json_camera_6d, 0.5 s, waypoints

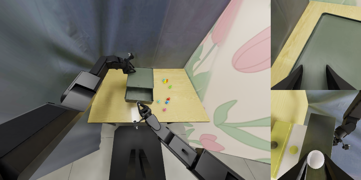R 23 97 511, -56 -66 51, -17 -51 -84, 28. L -13 -166 608, 74 11 66, 29 84 -46, 40. Base. Camera 672, 0 -49 -87
{"right": {"position": [0.023, 0.097, 0.511], "rotation": [-0.814, 0.555, -0.171, -0.170, -0.509, -0.844], "gripper": 0.028}, "left": {"position": [-0.013, -0.166, 0.608], "rotation": [0.603, -0.532, -0.594, 0.286, 0.840, -0.462], "gripper": 0.040}, "base": [0.000, 0.000, 0.000]}

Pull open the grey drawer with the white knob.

{"right": {"position": [0.022, 0.120, 0.500], "rotation": [-0.809, 0.561, -0.175, -0.170, -0.508, -0.844], "gripper": 0.000}, "left": {"position": [-0.012, -0.156, 0.613], "rotation": [0.615, -0.538, -0.577, 0.282, 0.833, -0.476], "gripper": 0.040}, "base": [0.000, 0.000, -0.001]}
